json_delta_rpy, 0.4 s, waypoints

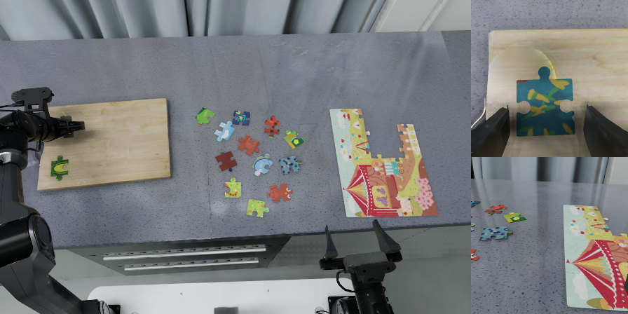R 171 -285 76, 99 5 -14, 6 -99 8, 104. L 462 419 37, 50 2 -87, 8 -100 2, 55. Camera -1 4 859, 41 -4 -91, -3 -100 3

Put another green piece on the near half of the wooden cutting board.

{"right": {"position": {"x": 0.0, "y": -0.1, "z": 0.0}}, "left": {"position": {"x": -1.9, "y": 7.4, "z": 26.2}, "rotation": {"roll": 2.8, "pitch": -0.4, "yaw": -0.2}}}
